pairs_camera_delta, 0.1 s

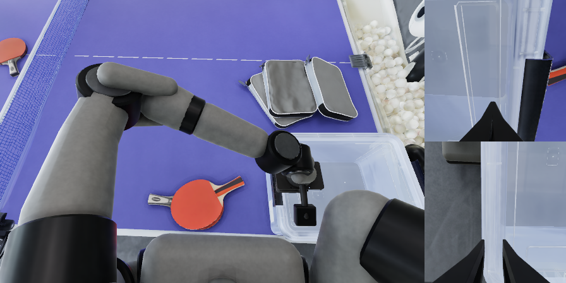R 493 227 536, -26 40 88, 0 -91 41, 17. L 207 115 593, 10 42 90, -99 3 10, 0. Camera 775, 0 -42 -91

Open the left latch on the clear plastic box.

R: position x=+1 y=+1 z=+1 rotation rx=+0.0 ry=+0.4 rz=-0.1 grip=-17 | L: position x=-4 y=-3 z=-4 rotation rx=-0.1 ry=-0.6 rz=+0.0
